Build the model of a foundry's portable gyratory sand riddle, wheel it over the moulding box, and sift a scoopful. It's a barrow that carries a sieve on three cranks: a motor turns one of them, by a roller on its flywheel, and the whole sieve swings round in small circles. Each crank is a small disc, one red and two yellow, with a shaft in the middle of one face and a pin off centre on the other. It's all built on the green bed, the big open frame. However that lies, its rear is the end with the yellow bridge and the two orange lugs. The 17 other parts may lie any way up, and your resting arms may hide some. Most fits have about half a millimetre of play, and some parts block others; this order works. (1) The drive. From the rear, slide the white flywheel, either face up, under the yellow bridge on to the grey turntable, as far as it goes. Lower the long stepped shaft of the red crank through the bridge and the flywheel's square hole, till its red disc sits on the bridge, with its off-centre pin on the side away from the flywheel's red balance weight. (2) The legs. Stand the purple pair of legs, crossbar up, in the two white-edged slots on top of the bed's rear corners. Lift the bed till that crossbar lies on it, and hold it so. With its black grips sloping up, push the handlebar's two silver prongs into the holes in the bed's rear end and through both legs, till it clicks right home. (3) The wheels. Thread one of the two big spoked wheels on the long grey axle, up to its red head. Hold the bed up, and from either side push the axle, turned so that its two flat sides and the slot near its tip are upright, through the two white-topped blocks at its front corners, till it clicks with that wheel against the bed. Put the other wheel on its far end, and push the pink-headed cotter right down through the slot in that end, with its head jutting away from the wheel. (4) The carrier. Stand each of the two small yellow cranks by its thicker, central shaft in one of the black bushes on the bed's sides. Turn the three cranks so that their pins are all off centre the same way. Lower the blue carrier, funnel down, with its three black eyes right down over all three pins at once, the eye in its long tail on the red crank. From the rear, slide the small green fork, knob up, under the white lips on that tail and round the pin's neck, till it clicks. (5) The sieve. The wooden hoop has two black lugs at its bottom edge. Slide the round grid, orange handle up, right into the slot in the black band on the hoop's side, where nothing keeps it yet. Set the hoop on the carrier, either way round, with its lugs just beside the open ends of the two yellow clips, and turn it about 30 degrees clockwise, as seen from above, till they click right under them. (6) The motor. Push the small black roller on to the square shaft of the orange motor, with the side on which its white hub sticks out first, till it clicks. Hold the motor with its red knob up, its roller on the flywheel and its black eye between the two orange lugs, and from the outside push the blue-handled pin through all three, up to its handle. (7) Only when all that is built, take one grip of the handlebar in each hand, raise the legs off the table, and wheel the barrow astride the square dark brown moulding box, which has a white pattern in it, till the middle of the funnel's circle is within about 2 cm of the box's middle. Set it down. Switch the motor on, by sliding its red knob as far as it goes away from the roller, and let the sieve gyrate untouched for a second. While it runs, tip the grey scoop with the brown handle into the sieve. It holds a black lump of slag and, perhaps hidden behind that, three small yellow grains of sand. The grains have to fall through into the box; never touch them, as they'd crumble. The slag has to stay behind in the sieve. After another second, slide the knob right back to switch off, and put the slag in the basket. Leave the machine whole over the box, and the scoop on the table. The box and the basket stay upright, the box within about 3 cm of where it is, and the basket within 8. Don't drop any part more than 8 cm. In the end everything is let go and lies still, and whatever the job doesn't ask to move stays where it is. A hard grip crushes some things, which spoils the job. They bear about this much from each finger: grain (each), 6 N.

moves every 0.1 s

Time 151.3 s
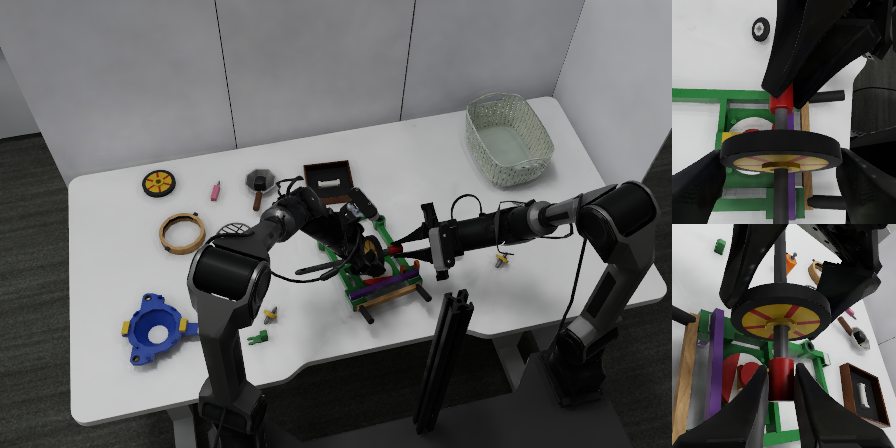C555 R526777431412546509478443579016 L516778427558581509539482410073

R492494501 L506498508
R492494501 L507498508
R492494501 L506498508
R495495502 L503497507
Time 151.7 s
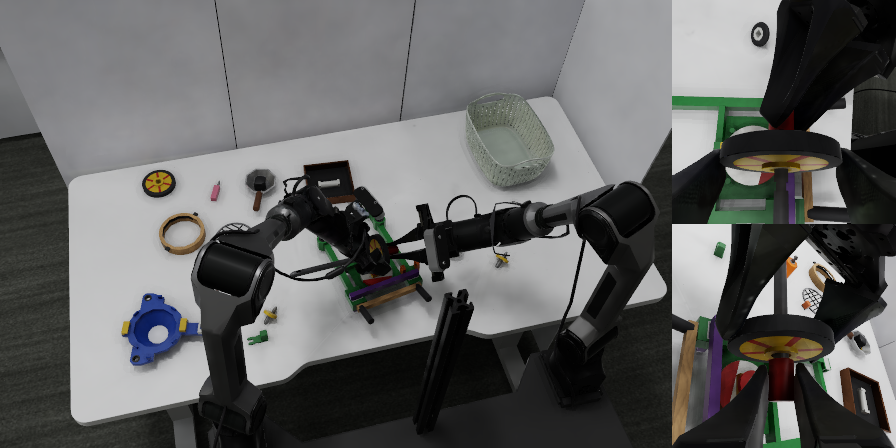C555 R524777430412546509478443579016 L519778428558581508539482410073

R497495503 L501497506
R498496504 L499497505
R498496504 L499497505
R498496503 L499497505
R498495503 L499497505
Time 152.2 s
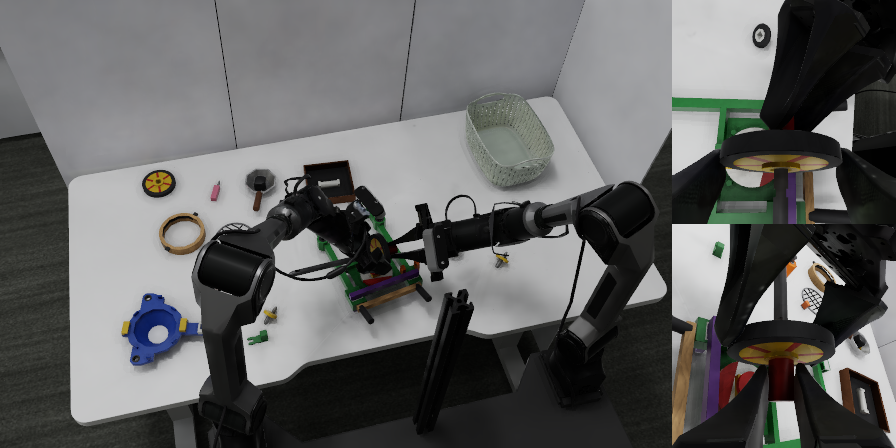C555 R523777430412547509478443579016 L519778429558581509539482410073

R499496503 L499497504
R499496502 L499497503
R499497500 L499498501
R499498500
